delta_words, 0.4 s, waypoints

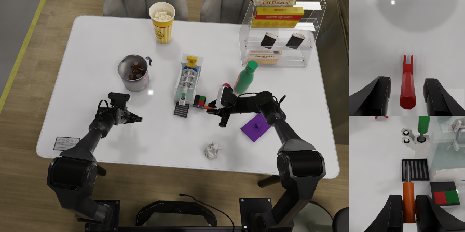R 153 850 382, -74 65 20, 26 0 96, 11. L -192 916 373, 7 92 38, 99 0 -17, 32. Camera 978, 1 92 38, 100 -1 0

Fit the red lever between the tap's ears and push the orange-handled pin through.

R right 0 close 11 L right 1 up 2 near 2 tipaway 0 close 30
